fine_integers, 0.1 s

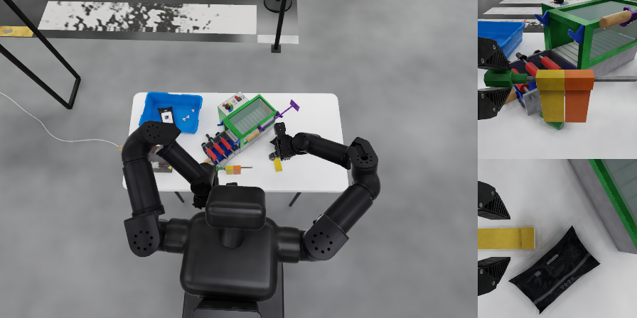R 452 -197 65, 17 4 -99, 23 -97 0, 51. L 333 118 159, 76 7 -64, -64 -7 -77, 23. Camera -40 -22 1294, 36 2 -93, 6 -100 0
45250,-19723,6533,-30893,-3547,-2653,5141,33309,11808,15886,-17758,16019,-7614,2305

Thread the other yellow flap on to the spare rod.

45597,-19744,4604,-30858,-3694,-2668,5244,33304,11807,15888,-17763,16025,-7596,0
